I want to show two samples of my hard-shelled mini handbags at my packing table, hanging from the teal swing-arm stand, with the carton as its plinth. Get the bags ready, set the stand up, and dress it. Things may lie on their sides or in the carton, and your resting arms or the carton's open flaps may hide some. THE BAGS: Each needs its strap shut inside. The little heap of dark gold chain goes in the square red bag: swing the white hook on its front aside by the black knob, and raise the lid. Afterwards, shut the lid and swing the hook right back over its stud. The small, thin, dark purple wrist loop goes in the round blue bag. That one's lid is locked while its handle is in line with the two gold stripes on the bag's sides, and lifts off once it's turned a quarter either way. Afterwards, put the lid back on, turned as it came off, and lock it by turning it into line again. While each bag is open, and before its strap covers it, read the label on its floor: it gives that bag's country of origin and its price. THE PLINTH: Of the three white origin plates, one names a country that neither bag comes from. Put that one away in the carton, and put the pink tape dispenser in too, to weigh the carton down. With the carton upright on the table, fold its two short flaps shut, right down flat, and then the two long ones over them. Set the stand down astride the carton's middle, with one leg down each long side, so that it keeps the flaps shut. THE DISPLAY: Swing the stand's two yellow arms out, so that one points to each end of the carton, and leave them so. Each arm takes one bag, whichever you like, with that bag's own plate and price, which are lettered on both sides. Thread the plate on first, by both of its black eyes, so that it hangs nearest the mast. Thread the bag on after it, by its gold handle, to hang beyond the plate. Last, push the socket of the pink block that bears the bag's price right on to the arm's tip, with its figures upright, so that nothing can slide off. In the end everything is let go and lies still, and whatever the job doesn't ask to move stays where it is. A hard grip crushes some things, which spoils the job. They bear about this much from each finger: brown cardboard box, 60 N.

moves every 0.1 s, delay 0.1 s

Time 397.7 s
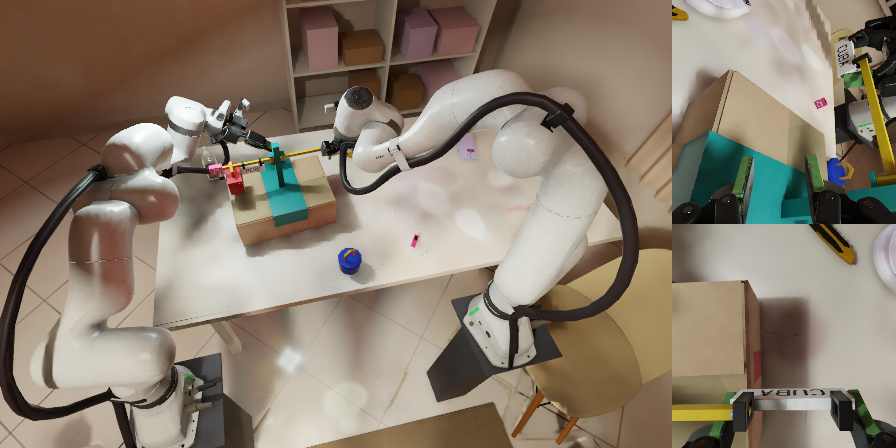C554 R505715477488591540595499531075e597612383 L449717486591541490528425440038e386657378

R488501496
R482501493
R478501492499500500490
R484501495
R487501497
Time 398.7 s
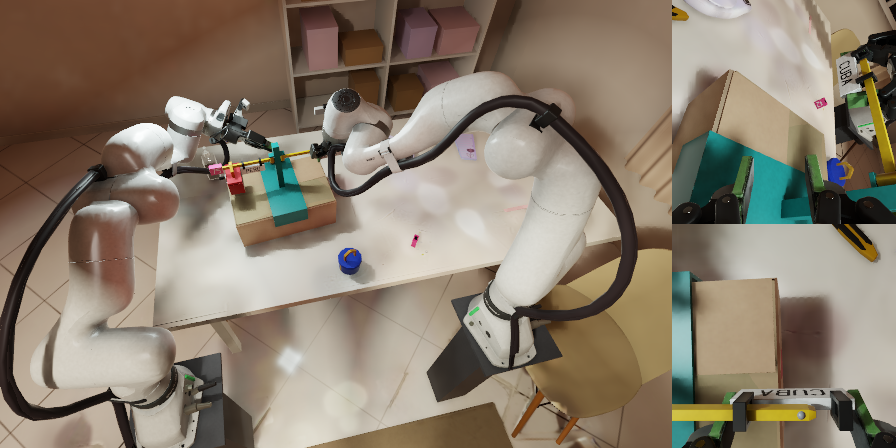C554 R496716474487591539595501531075e594614385 L449717486591541490528425440038e386657378

R497500499
R497500499
R498500499
R498500499
R498500500
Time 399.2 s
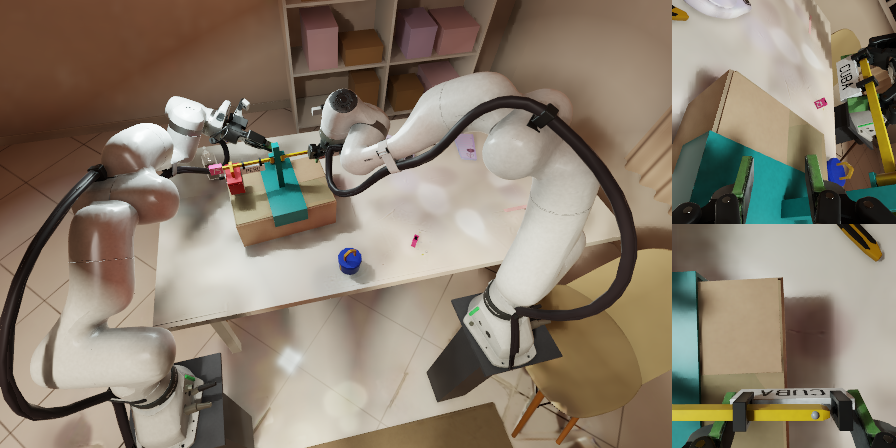C554 R495716474487591539595501531075e593614385 L449717486591541490528425440038e386657378

R498500500
R498501500
R498501499
R498501499
R498500499
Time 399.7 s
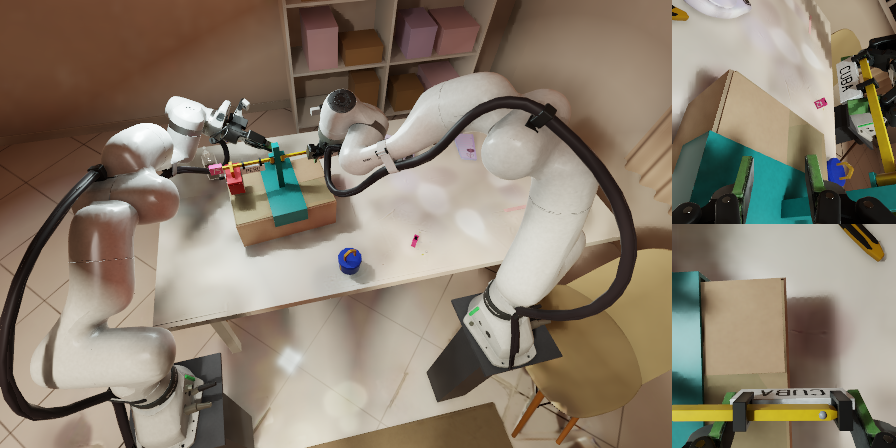C554 R494716474487591539595501531075e592615385 L449717486591541490528425440038e386657378

hold
R498500499
hold
R498500499
hold
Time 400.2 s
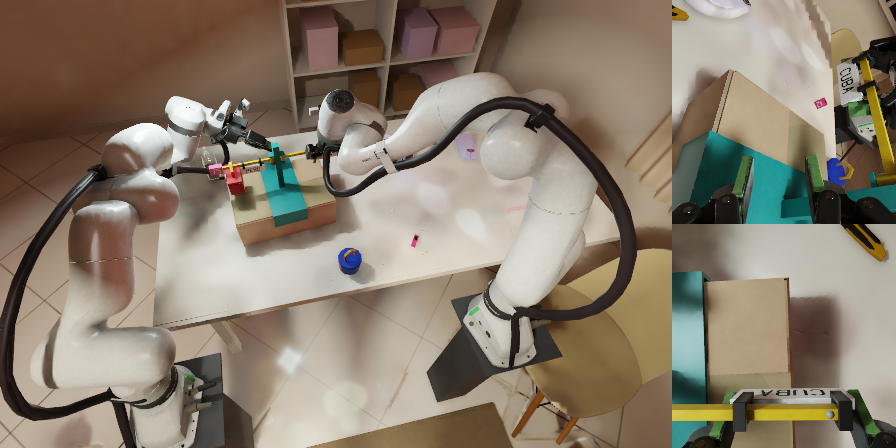C554 R493716473487591539595501531075e592615385 L449717486591541490528425440038e386657378

hold
hold
hold
hold
hold
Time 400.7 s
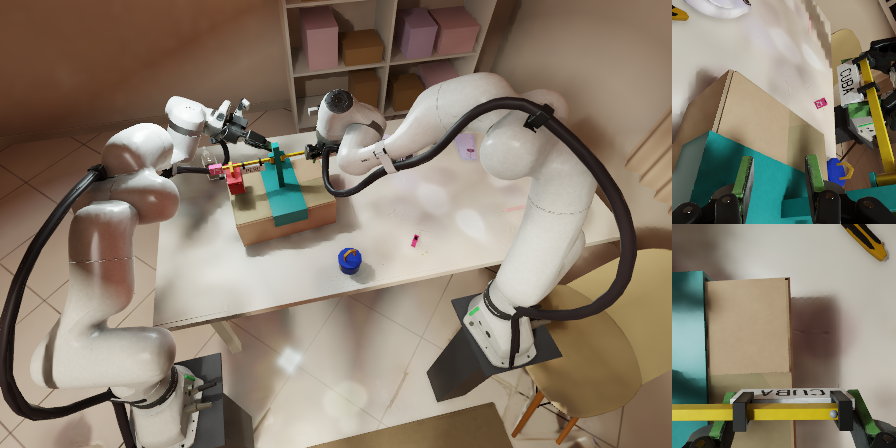C554 R492716473487591539595500531075e592615386 L449717486591541490528425440038e386657378

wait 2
R497501499
R494501498
R491501497
R489500496
R485501496
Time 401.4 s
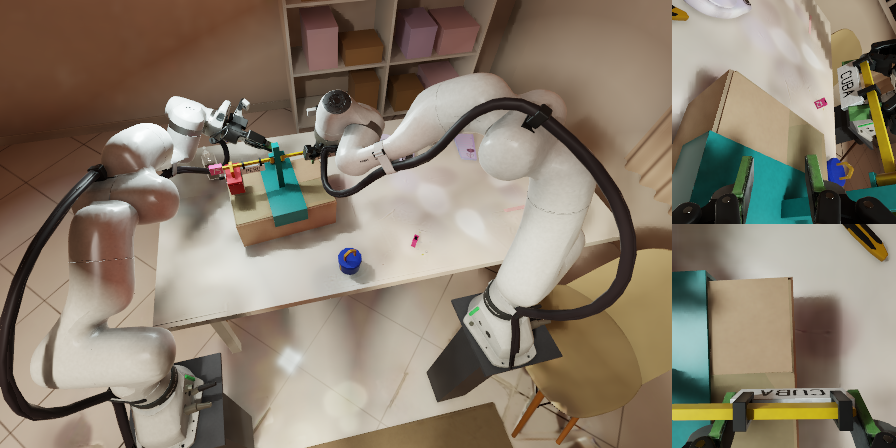C554 R491716473488591539595500531075e591615386 L449717486591541490528425440038e386657378

R482501496500499501490
R480501496500498501490
R479501497
R479500497500498500490
R479500497
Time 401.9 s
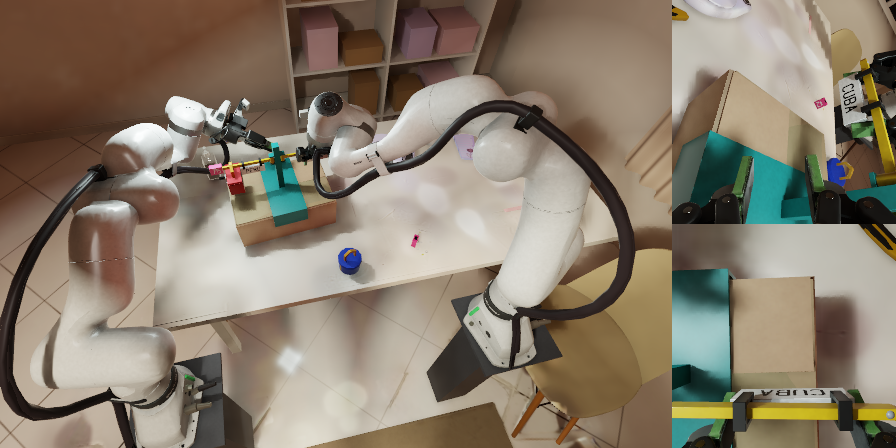C554 R485716471486591539595501532075e588617387 L449717486591541490528425440038e386657378

R479501496
R480501496
R485501497
R487501498
R489501498
